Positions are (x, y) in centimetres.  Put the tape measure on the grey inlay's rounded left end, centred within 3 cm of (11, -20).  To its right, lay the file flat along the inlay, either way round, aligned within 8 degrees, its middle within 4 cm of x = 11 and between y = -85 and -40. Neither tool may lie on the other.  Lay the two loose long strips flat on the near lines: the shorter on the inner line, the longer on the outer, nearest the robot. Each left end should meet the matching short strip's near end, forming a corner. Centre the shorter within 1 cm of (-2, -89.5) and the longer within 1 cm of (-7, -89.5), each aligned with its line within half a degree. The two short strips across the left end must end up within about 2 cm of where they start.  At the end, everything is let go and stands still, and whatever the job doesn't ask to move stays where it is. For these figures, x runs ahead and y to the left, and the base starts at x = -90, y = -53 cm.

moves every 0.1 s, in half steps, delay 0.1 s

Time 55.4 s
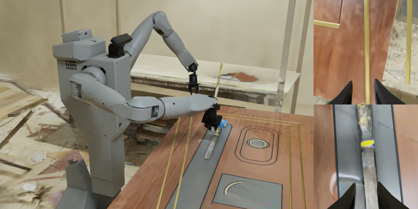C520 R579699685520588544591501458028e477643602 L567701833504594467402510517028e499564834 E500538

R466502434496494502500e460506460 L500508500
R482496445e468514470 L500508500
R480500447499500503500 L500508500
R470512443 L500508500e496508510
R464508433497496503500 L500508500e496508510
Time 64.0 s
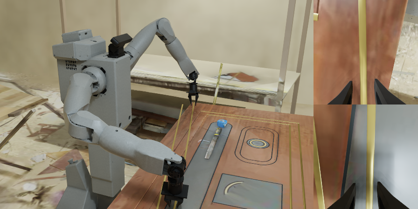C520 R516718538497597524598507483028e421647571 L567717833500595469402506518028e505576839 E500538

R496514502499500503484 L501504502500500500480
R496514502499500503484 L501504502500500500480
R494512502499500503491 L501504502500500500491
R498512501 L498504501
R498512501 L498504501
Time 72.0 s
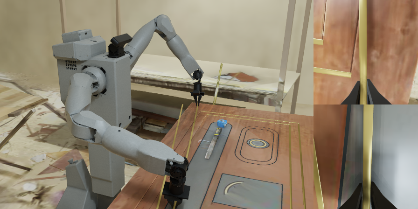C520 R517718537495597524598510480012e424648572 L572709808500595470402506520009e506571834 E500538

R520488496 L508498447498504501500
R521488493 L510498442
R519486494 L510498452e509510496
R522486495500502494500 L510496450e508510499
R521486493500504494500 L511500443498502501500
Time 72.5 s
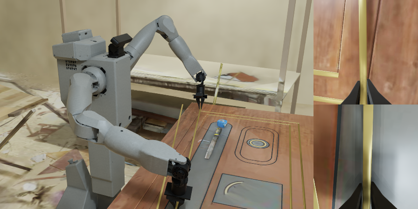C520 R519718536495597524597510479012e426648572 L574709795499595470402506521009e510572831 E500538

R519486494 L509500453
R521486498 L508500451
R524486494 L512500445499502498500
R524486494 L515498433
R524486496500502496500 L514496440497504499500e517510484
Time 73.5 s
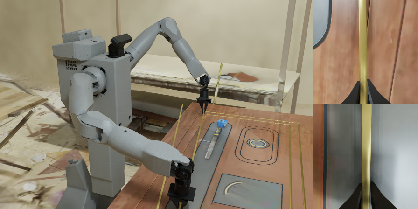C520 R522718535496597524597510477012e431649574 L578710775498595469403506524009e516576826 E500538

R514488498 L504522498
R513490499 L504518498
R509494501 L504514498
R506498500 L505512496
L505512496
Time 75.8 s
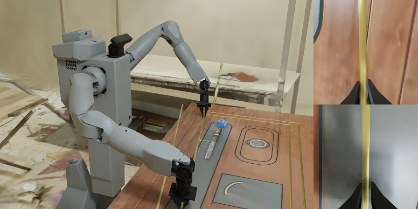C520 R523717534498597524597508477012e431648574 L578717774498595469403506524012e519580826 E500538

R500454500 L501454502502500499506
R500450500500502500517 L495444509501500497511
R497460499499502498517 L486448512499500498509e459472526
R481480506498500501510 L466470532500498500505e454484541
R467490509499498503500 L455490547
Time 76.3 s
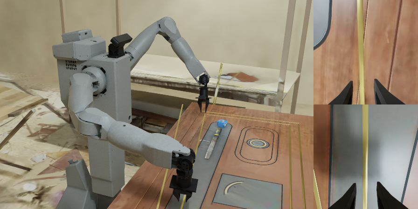C520 R524708535499597523597506477027e429645573 L576707776499595469403507524028e513575829 E500538

R460494508 L445502555499494498500
R470500502 L467498529
R467502503500498500500 L469494524
R459504511 L463494537
R450504514501496502500 L447500555499496498500e445492540
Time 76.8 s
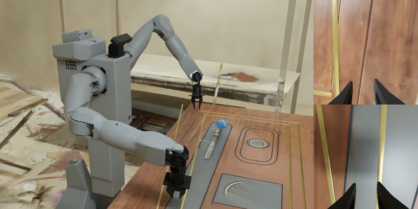C520 R517706537498597524598507479027e421644570 L566707787500595469403507521028e504572837 E500538

R456506503 L463498535e457498533
R458508504501498502500 L468494526
R457508511 L461496538498498496500
R450508516500496500500 L445502555
R457510507 L466496534
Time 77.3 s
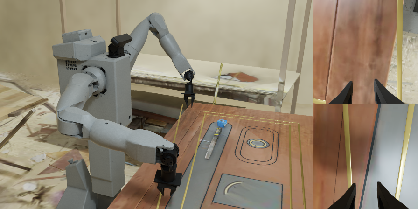C520 R508705540498597524598507483027e410642569 L554707800502595468402508518028e494569843 E500538

R465518504 L470496528500498496500e465492515
R476524505499498503500 L472500531e466494516
R478528509 L463504535
R481526506 L473504524
R483520505 L479502517499498498500
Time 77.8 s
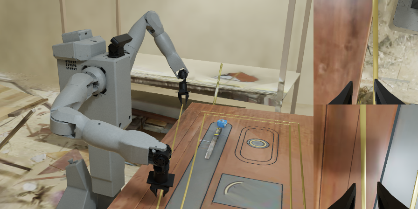C520 R502707541497597523598507483027e403642568 L546708808503595469402509517028e486566846 E500538

R486516502 L489500511
R492518501 L492508508
R496520502 L495516504
R497520503 L494520502
R495520504 L494520502
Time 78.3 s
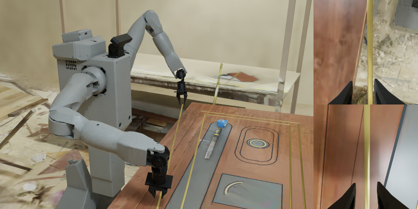C520 R500709541497597523598507483027e402643568 L545708810505595468402511516028e485566846 E500538

R497518503 L493522503
R496520502 L493522505
R496518502 L496518506
R496514502 L498512505
R499512503 L498508505
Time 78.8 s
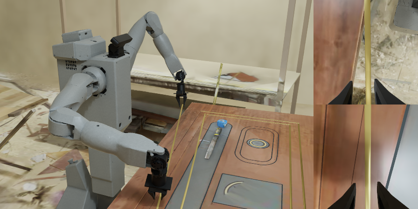C520 R500711541497597523598507483027e402643568 L544711810505594467402511517028e486568847 E500538

R499510503 L498506505
R499510503 L498506505
R499506503 L499506503
R500504500 L498504501
L500504500
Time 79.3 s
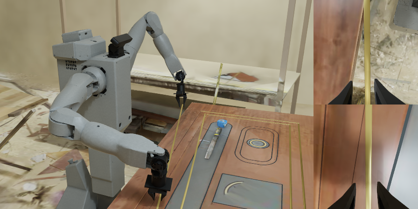C520 R499712541497597523598507483027e402643568 L544711811505595468402511516028e486568847 E500538

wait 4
R496510502500498500500 L498510501501500502500
R494516502 L494516502502498506500
R493522503 L493520503500498506500
R492522501 L494518500500500506500
R496516502 L497516499
R498512501 L499514498
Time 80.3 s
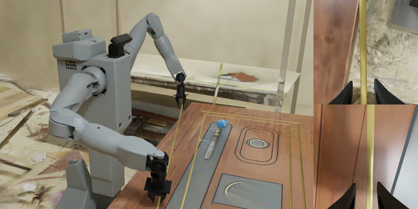C520 R499715541496597523598507484027e402644568 L543715811502595469402507516028e488570848 E500538

R498512501 L498514501
R498514501 L498514501
R498514501 L499514498
R500514500 L501514497
R500510500 L501508497
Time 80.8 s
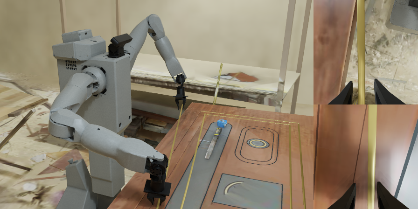C520 R498718542496597523598507484027e401645568 L542717811501595469401506516028e489572849 E500538

R500508500 L500504500
R500508500500500500485 L503502501500500500479
R500510500500500500485 L503502501500500500479
R496508502501500502491 L501502502500500500491
R500508500
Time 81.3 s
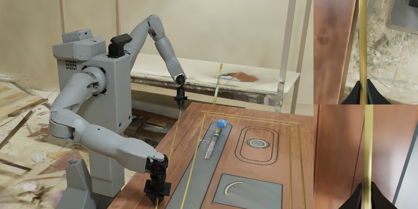C520 R498718542496597523598508484012e402645568 L542718811501595469401506516009e489572849 E500538

R500508500
R502508499
R502508499
R500508500
R500508500
R500508500
R500508500
R500508500
R500508500
R500508500
R500508500
R500508500
R500508500
R500500500 L502472499
R500490500 L500442500
R500488500 L502436499
R497488499 L515458485
R494490502500502500500 L514488477497504499500
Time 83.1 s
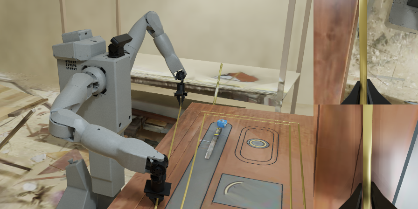C520 R498718542496597524598508484012e402645568 L542711813501596471401506516009e486567846 E500538

R486492504500504500500 L516502465496506502500
R483492505500508500500 L516506461499506503500
R478492505500510500500 L527506450499508503500
R474492506500510500500 L530508446499508503500e526536511
R471494508500508500500 L535510444498508501500e530542514
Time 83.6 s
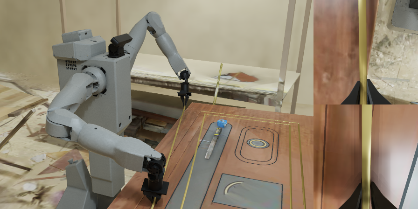C520 R495717543497597523598508480012e398644568 L549708803500595470402507521009e490569845 E500538

R469494509502510499500 L533510443498508501500
R469496509502510499500 L535510444499510503500
R471494508500510500500 L535510444501510502500
R472494510500510500500 L532512448501508502500
R474494511502510499500 L529514449500508504500e539540495
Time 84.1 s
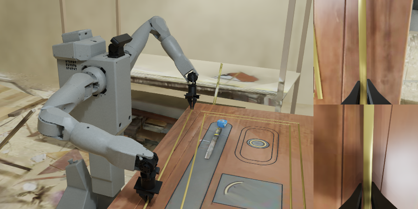C520 R489717545498597523596508473012e391643569 L559707789499595469404508528009e498576846 E500538

R475496508502508499500 L524512460500506504500e533538497
R478496505500508500500 L524512464499506503500
R483496507500506500500 L513512475
R489494505 L509510481
R493496503 L501520493
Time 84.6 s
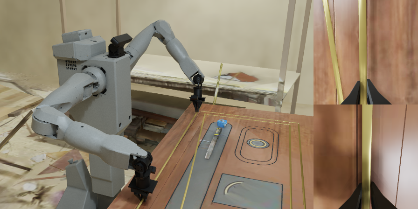C520 R484717547500597523594507467012e384642569 L567708778496595469406507534009e506582843 E500538

R496496502 L499528498
R499496503 L498530501
R501496502 L498526501
L498522501
L500520500
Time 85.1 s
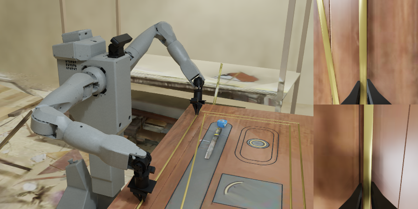C520 R484717547500597523594507467012e383642569 L567713777495595469406506534009e509585842 E500538

R500498500 L500520500
L501522502
L499516503e503518507
L499510503e499514507
L501506502
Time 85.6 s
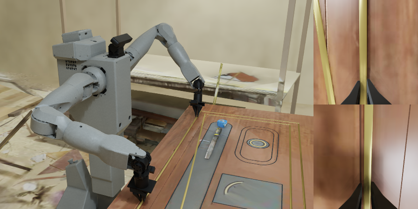C520 R484717547500597523594507467012e383642569 L567716777495595469406506534009e510587842 E500538

hold
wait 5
L500488500
L498476501
L500474500
R496502502 L502480495
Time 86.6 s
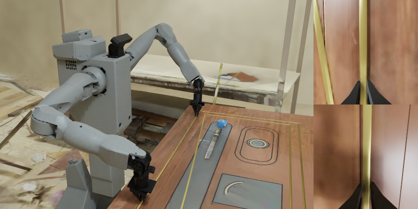C520 R484717547501597523594507467012e383642569 L566715778494595469406505534009e509587843 E500538

R491502504 L500492494
R492502501 L496506495
R495502498 L498512494
L498516496
L497518497
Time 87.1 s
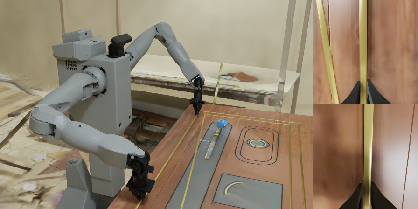C520 R482717547500597523594507467012e382641570 L567714778495595470406506534009e509586843 E500538

R500504500 L497520499
L499516498
L501510497
L502504499
hold
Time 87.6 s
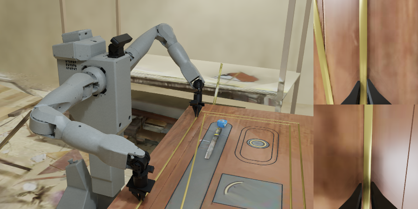C520 R482717547500597523594507467012e382641570 L566717777494595470406505534009e510588843 E500538

hold
L499502498499502498507
R500500500 L499500498499502498507
R500476500 L499476498500500500511
R500454500 L499452498500500500506
R509448496500502500517 L500452496500502500511
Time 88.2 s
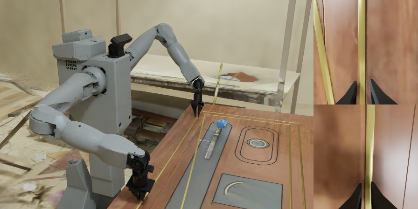C520 R482715548500597524594508467012e382641569 L566715778495595470406505534019e509587843 E500538

R521452489499500498517 L505462491499502498509
R542476482499498498510 L508478492499500498505e490496506
R566492477499494498500 L508484494498498501500e492502508
R566500481502494499500 L509488496498496501500
R569498484502492499500 L521490493499494498500
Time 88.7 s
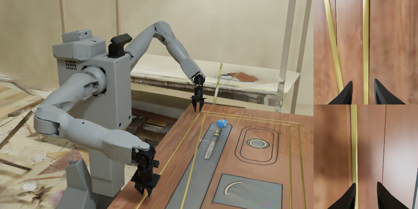C520 R489708543500597523594508467027e389641569 L568708777495595470406506534028e507584843 E500538

R571498477500494500500 L529492492498494496500
R574498474499494498500 L531496491498494496500
R578498479499494498500 L526508496499492498500
R578498479500492500500 L526516496500492500500
R573498478500494500500 L524518496500492500500
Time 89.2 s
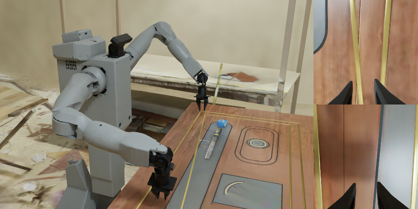C520 R504708538499597524595508471027e406643568 L575705775500595468405510529028e508584843 E500538

R568502481499494498500 L516518498
R555506486 L506520500500496500500
R542508487500496500500 L502520499e505520507
R533506491 L502516499500496500500e503520507
R527506493 L502514499
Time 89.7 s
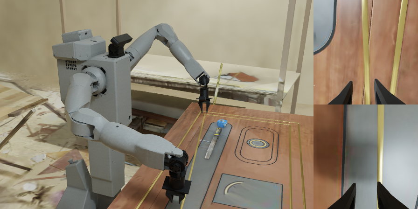C520 R518709532499597524596507474027e424645571 L579709774502595468404510525028e511588842 E500538

R518504497 L500510500
R511508500500496500500 L500510500
R504514500 L500510500
R502518499 L500510500
R503520501 L498510501
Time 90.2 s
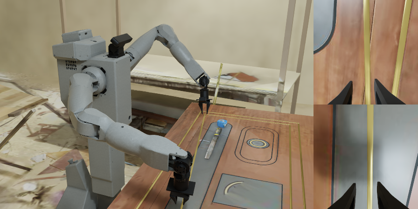C520 R521709531499597523597507476027e429646573 L579710774502595468403510524028e511589842 E500538

R503522501 L500510500
R503518501 L500510500
R503512501 L498508501
R501508502 L498504501
R500506500
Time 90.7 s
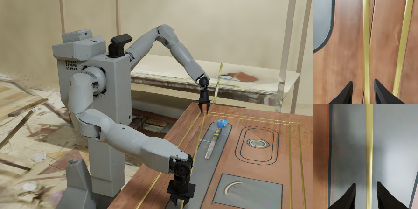C520 R522712531498597524597507476027e430647573 L579711774502595469403510524028e512590842 E500538

R500506500
R500506500
R500506500
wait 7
R498508501 L498512501
R496514502 L494520502500500504500
R494516502 L493524505501500508500
R493516503 L493526505501498508500
R497510503 L496516502
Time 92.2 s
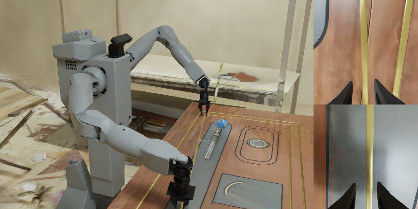C520 R521714532498597524597507476027e430647573 L579714775500595469403508524028e513591842 E500538

R496510502 L496512500
R497512499 L499512498
R497512497 L500514500
R496514500 L499516503
R497514499 L498516501
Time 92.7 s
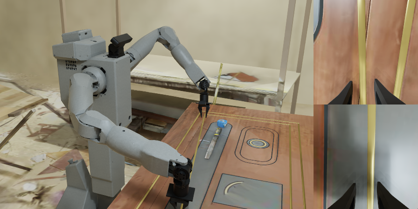C520 R521717532498597524597507476027e430648573 L578717775499595469403507524028e514592841 E500538

R498514501 L499514498
R498510501 L499512498
R500508500 L500512500
R501508502500500500485 L500510500500500500480
R503508501500500500485 L500510500500500500480
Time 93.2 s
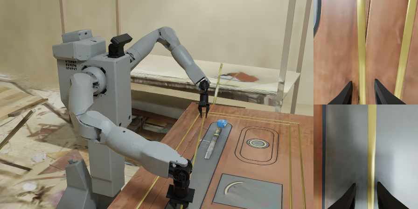C520 R521718532498597523597507476024e430649573 L578718775498595469403506524023e515593841 E500538

R499508503501498502491 L503510501499500498491
R501508502 L494510502
R501508502 L494510502
R501506502 L495510504
R501506502 L497510503
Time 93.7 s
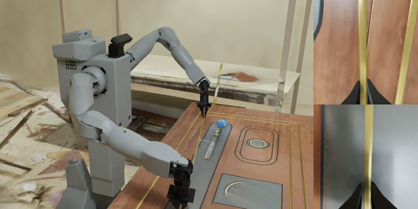C520 R522718532498597524597508477012e431649574 L579718775499595469403507523009e514593841 E500538

R501508502 L497510503
R501508502 L497510503
R501506502 L494510502
R501506502 L494510502
R501506502 L497510503
R501506502 L497510503
R501506502 L497510503
R501506502 L495510504
R501506502 L497510503
R501506502 L497510503
R501498502 L495480504
R501492502 L495450504
R498488501 L494436502
R488488503500502500500 L511448489
R481490506 L508474488497502499500
R467492505500506500500 L500494496500504500500
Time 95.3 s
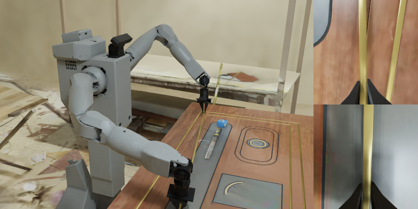C520 R521718533498597523597508478012e429648573 L578709776500595469403507524009e511589843 E500538

R460492503500508500500 L496502500501506502500
R454492504500506500500 L496502500e500508504
R454494504500506500500 L497502499500506500500e500508504
R456494507500506500500 L499500498
R456494508500506500500 L497500499500504500500
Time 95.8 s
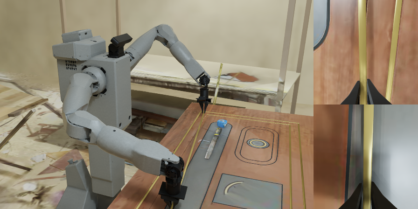C520 R513717536499597523596507474012e418647570 L578709775498595469404507527009e511589843 E500538

R456494508501506502500 L499498498500506500500
R456496508501506502500 L499498498
R458494509500506500500 L497500499501506502500
R457494511500506500500
R456494509500506500500 L500502500500506500500
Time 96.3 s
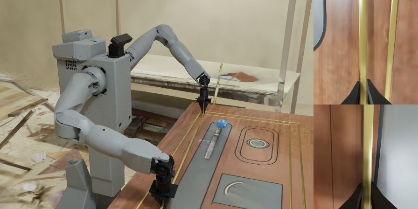C520 R504717539499597523595508471012e406646569 L577709775497595469405506530009e511589843 E500538

R458494509502506499500 L499500498500506500500
R464494506502506499500
R469494504 L500500500500504500500
R481496501 L502512499
R491496499 L502522499
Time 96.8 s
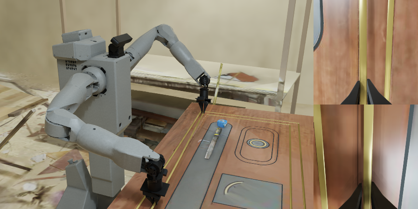C520 R496717541500597524594507468012e398644568 L577709775496595469406506533009e511589843 E500538

R497496499 L498528501
R499496498 L499526503
R500496500 L501520502
L503518501
L501518502
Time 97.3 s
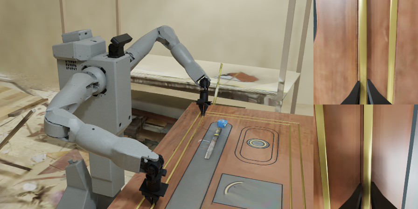C520 R496717542500597524594507467012e397644568 L577714775495595469406506533009e513591842 E500538

L500520500
L500514500
L501508502
L501504502
hold
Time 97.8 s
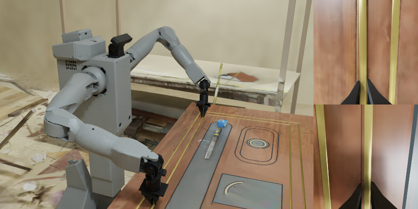C520 R495717542501597524594508467012e396644568 L577716775495595469406506533009e514592841 E500538

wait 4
L500488500
L502476499
L500474500
R498502501 L505482496
R494502500 L504492494
R496502500 L500506496
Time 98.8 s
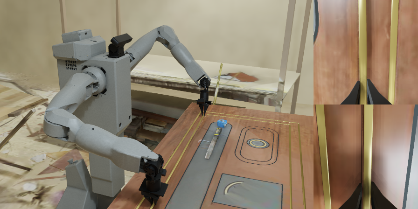C520 R495717542501597524594508467012e396644568 L577713776496595470406507534009e513591842 E500538

R497502499 L498512496
L497518499
R500504500 L497520499
R500504500 L499520498
L500514500
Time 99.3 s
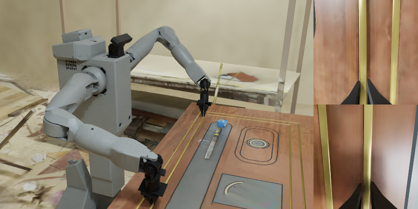C520 R495717542501597524594508467012e396644568 L577715775495595469406506534009e514592841 E500538

L500508500
L502504499
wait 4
L500502500500500500507
R500500500 L500500500500500500507
R500476500 L500476500500500500510
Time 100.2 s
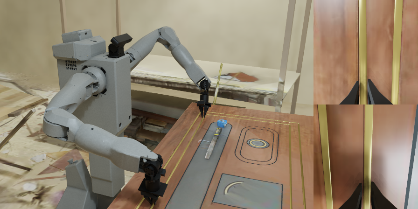C520 R495717542501597524594508467012e396644568 L577717775495595469406506534013e514592841 E500538

R500454500 L500452500500500500506
R503428497500502500529 L503426501499500498523
R505414491499502498529 L506414500499502498521
R505410485499500498518 L506406508499502498512
R501410480 L505406517e451478529
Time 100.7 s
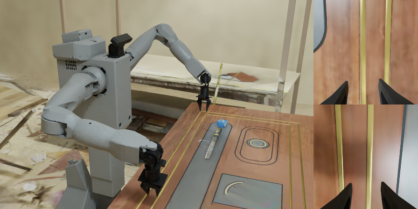C520 R495704541500597524594509467038e395641568 L578704777495595470406505534040e509587843 E500538

R502422480 L503420518e455486532
R503436481 L505434513
R500468489 L500468511
R500490496 L499490503
hold
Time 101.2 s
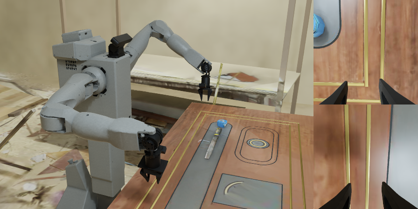C520 R495689538501597524594507467039e395638568 L579688780496595469406507534040e502583847 E500538

L496502502
L496504502
L496502500
L496502500
hold
L498504501
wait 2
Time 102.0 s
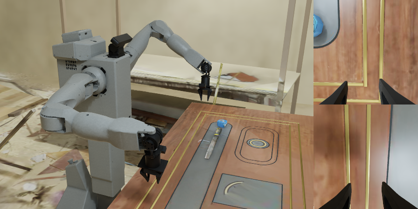C520 R495689538501597524594508467039e395638568 L579689780496595470406507534040e502583847 E500538

hold
hold
hold
hold
hold
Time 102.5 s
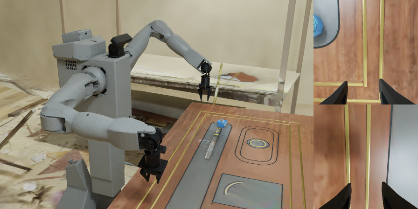C520 R495689538501597524594508467039e395638568 L579689780496595470406507534040e502583847 E500538

hold
hold
hold
hold
hold
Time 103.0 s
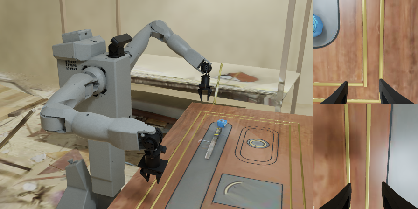C520 R495689538501597524594508467039e395638568 L579689780496595470406507534040e502583847 E500538

done
